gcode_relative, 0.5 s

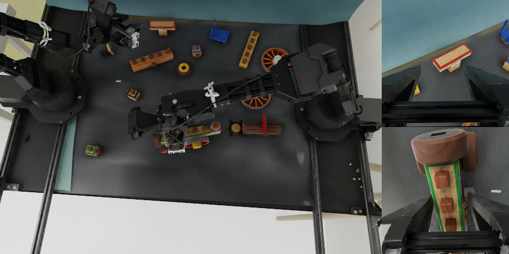R -126 35 78, -7 -4 -100, 98 16 -7, 42. L 228 206 147, 78 -47 -41, -51 -86 2, 54. Camera -307 -14 811, 27 1 -96, 7 -100 1

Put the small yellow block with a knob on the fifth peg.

T1 G91 G1 X2.3 Y0.7 Z38.2 A0.0 B0.0 C0.0 S42.7
T2 G91 G1 X20.8 Y32.0 Z-77.4 A9.2 B14.5 C16.4 S54.7
